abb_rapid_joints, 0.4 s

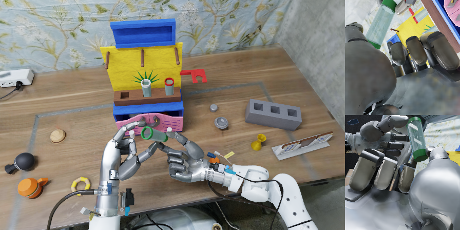R joints -75 -16 2 -111 103 -57 0, 415 -12 248, 33 54 77, -2 -81 58, 24, tips -52 -143 235, -51 -178 235, -22 -139 139, -2 -145 133, 13 -153 127. L joints 86 22 18 -121 7 -22 18, 403 27 288, 29 -95 10, 96 30 0, 57, tips -58 138 219, -59 207 220, -21 150 135, -3 156 125, 14 163 110. Camera 108 26 793, 57 -12 -82, -20 -98 0
T_ROB_R: MoveAbsJ [-74.5,-15.5,2.0,-111.2,103.3,-57.4,0.2], vmax, fine, tool0;
T_ROB_R: g_MoveTo 24.0;
T_ROB_R: Set_thumb [-51.6,-143.3,234.5];
T_ROB_R: Set_index [-51.2,-178.4,235.4];
T_ROB_R: Set_middle [-21.6,-139.5,139.5];
T_ROB_R: Set_ring [-1.9,-144.7,133.5];
T_ROB_R: Set_little [12.7,-153.3,126.5];
T_ROB_L: MoveAbsJ [86.2,21.9,17.7,-121.3,7.2,-21.7,17.6], vmax, fine, tool0;
T_ROB_L: g_MoveTo 56.6;
T_ROB_L: Set_thumb [-58.1,137.6,219.3];
T_ROB_L: Set_index [-59.2,207.5,220.1];
T_ROB_L: Set_middle [-20.6,150.5,135.3];
T_ROB_L: Set_ring [-2.9,156.5,125.5];
T_ROB_L: Set_little [14.2,163.4,110.0];

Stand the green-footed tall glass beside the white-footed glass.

T_ROB_R: g_MoveTo 0.0;
T_ROB_L: MoveAbsJ [85.7,21.3,18.6,-121.5,8.0,-20.8,17.9], vmax, fine, tool0;
T_ROB_L: g_MoveTo 59.1;
T_ROB_L: Set_thumb [-58.0,137.9,219.3];
T_ROB_L: Set_index [-59.1,207.0,220.1];
T_ROB_L: Set_ring [-2.9,156.4,125.6];
